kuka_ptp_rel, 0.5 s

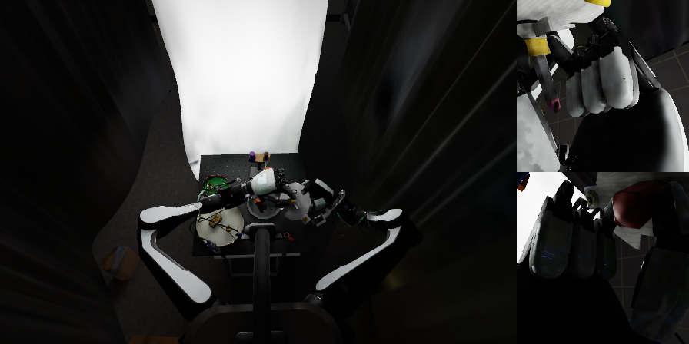R joints -64 -59 76 -12 83 40, 351 -138 212, -36 77 53, -91 -42 -1, 26, tips 40 97 68, 43 48 76, 23 76 1, 39 72 -12, 53 71 -25. L joints 26 -77 70 33 -65 16, 341 -107 240, -66 -70 -27, 29 -57 77, 18, tips 34 -95 75, 36 -54 81, 15 -76 10, 30 -76 -4, 44 -76 -15. Camera -127 35 1157, 54 -3 -84, -4 -100 1

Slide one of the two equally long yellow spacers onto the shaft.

R: PTP_REL {A1 0.14, A2 0.06, A3 -0.11, A4 -0.05, A5 -0.07, A6 0.06}
R: GRIP(0.0)
L: PTP_REL {A1 -1.79, A2 9.33, A3 -7.37, A4 1.16, A5 0.42, A6 -2.89}
L: GRIP(0.0)
